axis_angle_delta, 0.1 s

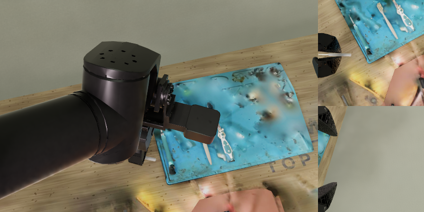R 483 -343 260, 94 24 -24, 25 -97 1, 92. L 500 -2 61, 5 -3 -100, -79 61 -6, 6. Camera 162 94 761, 52 -20 -83, -37 -93 0

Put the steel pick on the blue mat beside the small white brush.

left position: -0.6 -2.0 -0.1; rotation: -0.20 -0.07 -0.98 8.7; gripper: 0.0
